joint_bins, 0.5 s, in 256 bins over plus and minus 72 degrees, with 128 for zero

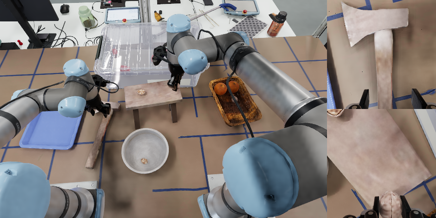R joints 104 -88 100 -102 -91 -46, 456 -126 242, -1 0 -100, 87 -49 -1, 32. L joints -91 -86 -126 -59 91 12, 399 236 129, 0 1 -100, -24 -97 -1, 60. Camera -82 -43 935, 52 -3 -85, -6 -100 -1

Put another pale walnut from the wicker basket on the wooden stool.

137 137 124 123 128 134 0 128 128 128 128 128 128 175
